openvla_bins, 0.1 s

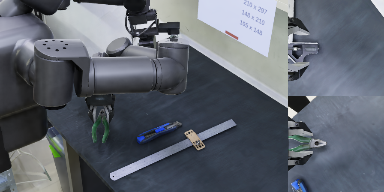R -140 73 1490, 0 79 61, 100 0 1, 39. L 31 -121 1717, 18 78 59, -8 61 -79, 66. Camera 1020, 0 -79 -61

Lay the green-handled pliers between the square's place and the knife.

134 125 129 127 136 135 54 128 128 128 128 128 128 160
